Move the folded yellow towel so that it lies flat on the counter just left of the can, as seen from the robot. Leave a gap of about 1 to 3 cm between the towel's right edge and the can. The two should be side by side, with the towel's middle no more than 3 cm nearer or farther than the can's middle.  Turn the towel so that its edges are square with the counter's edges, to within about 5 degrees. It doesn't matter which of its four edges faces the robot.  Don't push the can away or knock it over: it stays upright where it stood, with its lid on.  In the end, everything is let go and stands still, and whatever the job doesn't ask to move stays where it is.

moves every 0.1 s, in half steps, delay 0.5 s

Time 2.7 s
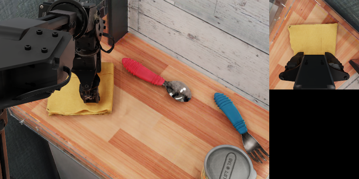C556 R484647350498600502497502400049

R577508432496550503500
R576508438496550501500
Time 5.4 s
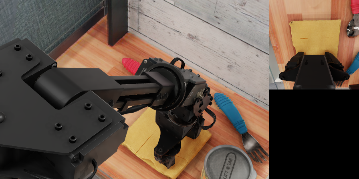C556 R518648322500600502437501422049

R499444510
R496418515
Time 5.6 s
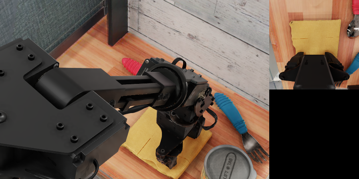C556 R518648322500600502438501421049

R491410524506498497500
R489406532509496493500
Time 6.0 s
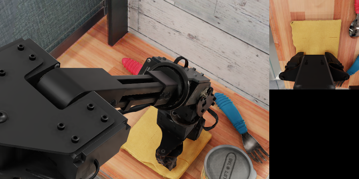C556 R517647320496600497438496421049

R492482513506498497500
R494482511506498497500
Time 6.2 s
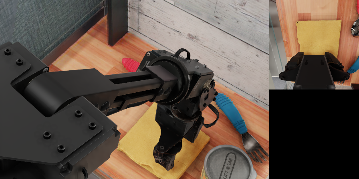C556 R517639320494600495438492422049

R492482511506498497500
R492482511506498497500
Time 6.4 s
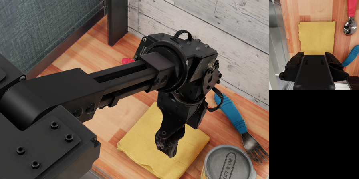C556 R516634321495600496439494421049

R493488509
R497492507
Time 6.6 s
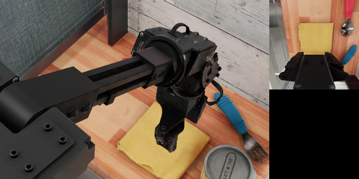C556 R516634321495600496439494421049

R499496504
hold
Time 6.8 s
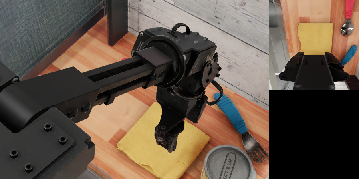C556 R516633322496600497439495421049

hold
hold
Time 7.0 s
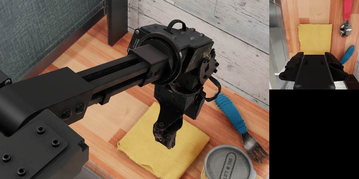C556 R516632322496600497440496420049

hold
hold
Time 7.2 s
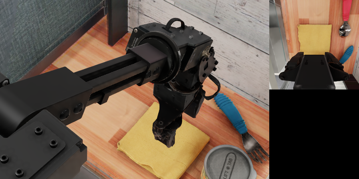C556 R516632323497600498440496420049

hold
hold
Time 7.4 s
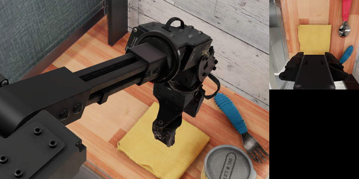C556 R516632323497600498440496420049

hold
hold
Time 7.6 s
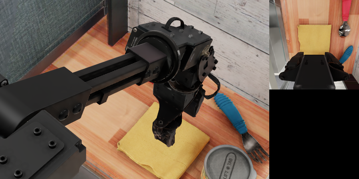C556 R516632323497600498440496420049

hold
hold
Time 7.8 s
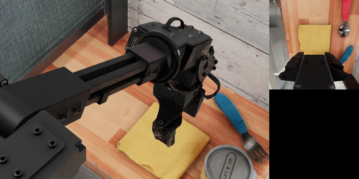C556 R516632323497600498440496420049

hold
hold
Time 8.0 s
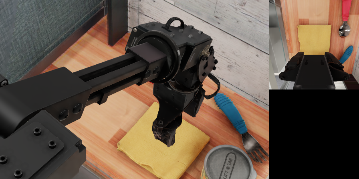C556 R516632323497600498440496420049

done
